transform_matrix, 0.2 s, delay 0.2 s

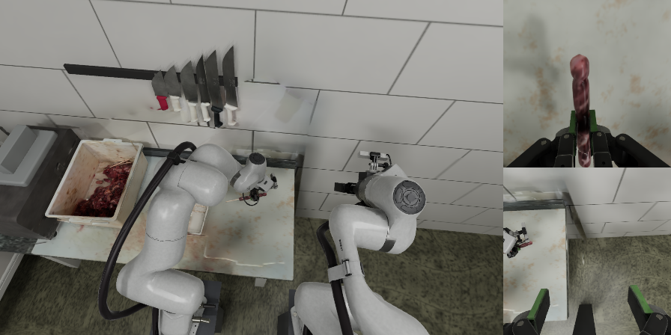R 353 -313 557, 51 0 -86, 0 -100 0, 91. L 512 32 81, -4 4 -100, -95 -32 2, 16. Camera -92 -1 1356, 52 4 -85, 10 -100 2
right matrix: 0.859 0.001 0.511 0.353 0.001 -1.000 0.001 -0.313 0.511 0.000 -0.859 0.557; gripper: 0.091
left matrix: 0.321 -0.946 -0.035 0.512 -0.946 -0.322 0.037 0.032 -0.046 0.022 -0.999 0.081; gripper: 0.016

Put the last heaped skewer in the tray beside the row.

left matrix: 0.668 -0.744 -0.024 0.491 -0.744 -0.668 0.016 0.085 -0.028 0.007 -1.000 0.097; gripper: 0.000
